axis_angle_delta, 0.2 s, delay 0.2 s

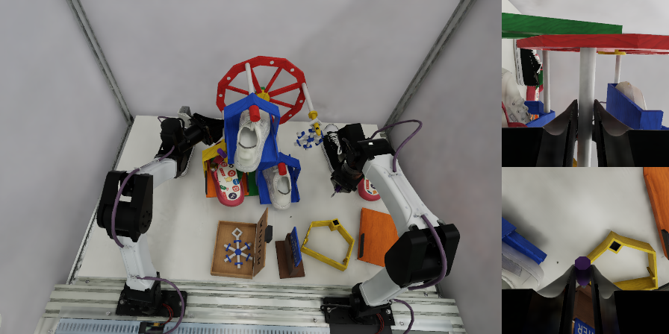R 331 -255 178, 32 -20 -93, -64 -76 -6, 14. L 510 117 249, 71 -71 1, 4 5 100, 14. Camera -127 33 931, 57 0 -82, 3 -100 3

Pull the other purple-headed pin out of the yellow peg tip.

right position: 2.4 0.4 -6.5; rotation: 0.53 0.66 -0.53 15.3; gripper: 0.0
left position: 0.0 -0.2 0.1; rotation: 0.41 -0.91 -0.02 1.0; gripper: 0.0
